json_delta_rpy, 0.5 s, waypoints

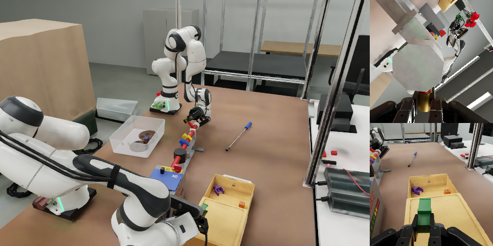R 582 -535 171, 17 90 -40, 98 -19 0, 22. L 291 120 173, -6 -99 13, 76 4 65, 21. Camera 767 -1175 890, -31 83 -47, 94 35 0

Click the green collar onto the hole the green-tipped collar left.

{"right": {"position": {"x": -12.5, "y": 21.7, "z": 71.5}, "rotation": {"roll": -32.4, "pitch": 5.9, "yaw": -2.0}, "grip": 0.00}, "left": {"position": {"x": 0.1, "y": 0.0, "z": 0.1}, "grip": 0.00}}
